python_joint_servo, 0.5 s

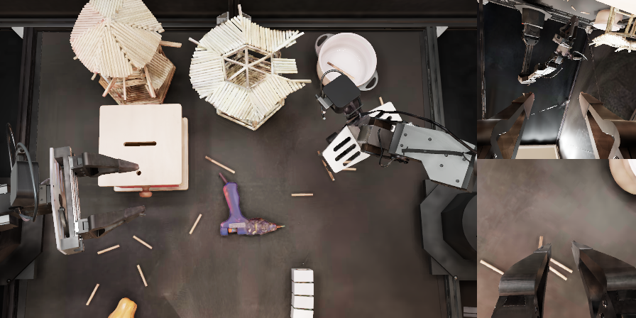R joints -26 -9 45 -15 37 37, 170 -200 72, 25 20 -95, 60 -80 -1, 21. L joints 8 -40 69 -4 -23 -6, 57 143 244, 18 -98 -9, 96 19 -21, 58. Camera -2 -3 871, 16 -1 -99, -1 -100 1
right.servo_j([-0.455, -0.159, 0.788, -0.257, 0.640, 0.647])
right.gripper.move(0.021)
left.servo_j([0.148, -0.700, 1.209, -0.076, -0.397, -0.102])
left.gripper.move(0.058)

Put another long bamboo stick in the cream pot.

right.servo_j([-0.276, -0.094, 0.809, -0.434, 0.660, 1.122])
right.gripper.move(0.022)
